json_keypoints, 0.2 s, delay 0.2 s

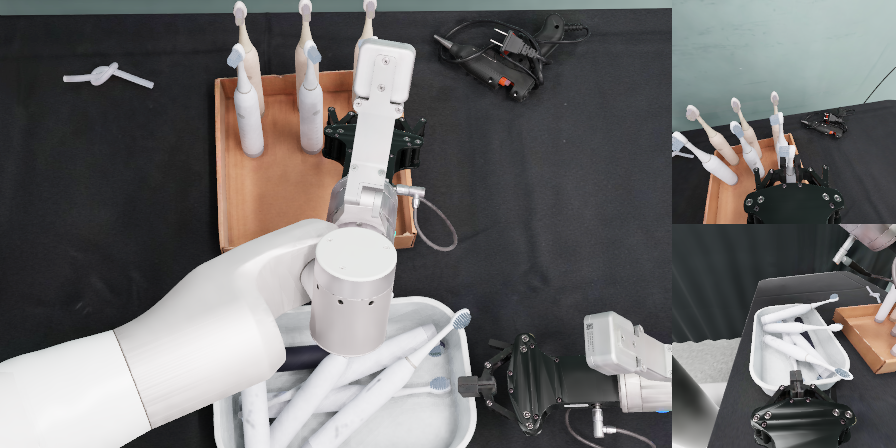R 368 -120 76, 3 96 -29, 100 -4 -1, 0. L 611 -37 157, 86 -12 -49, -14 -99 -1, 11. Camera 171 7 978, 37 0 -93, -1 -100 0
{"right": {"points": [364.2, -234.7, 111.2, 358.1, -119.6, 76.2, 378.1, -120.4, 75.9]}, "left": {"points": [507.9, -22.9, 216.3, 609.0, -53.0, 156.9, 613.5, -22.0, 157.1]}}

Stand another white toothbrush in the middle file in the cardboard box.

{"right": {"points": [364.2, -234.7, 111.2, 358.1, -119.6, 76.2, 378.1, -120.3, 76.0]}, "left": {"points": [507.9, -22.9, 216.3, 607.9, -60.2, 156.8, 614.5, -14.8, 157.2]}}
